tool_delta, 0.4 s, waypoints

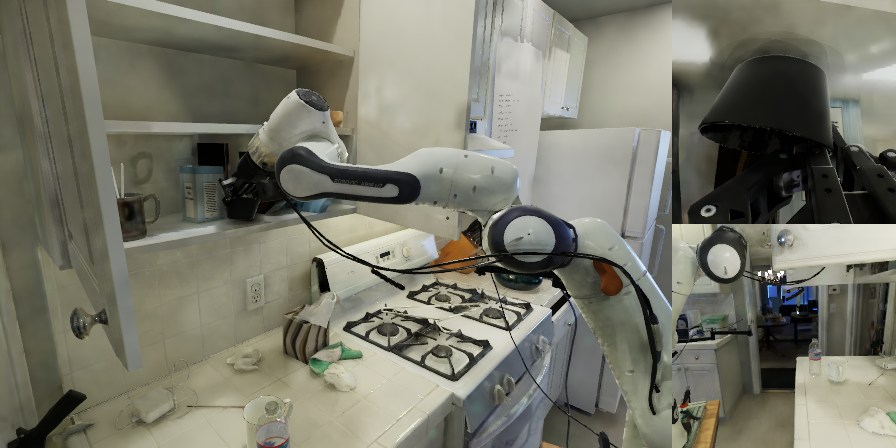R -260 138 869, -63 63 45, -57 0 -82, 8. Camera 667, 0 22 98, 100 0 0

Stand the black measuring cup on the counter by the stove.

R583545396503499502492
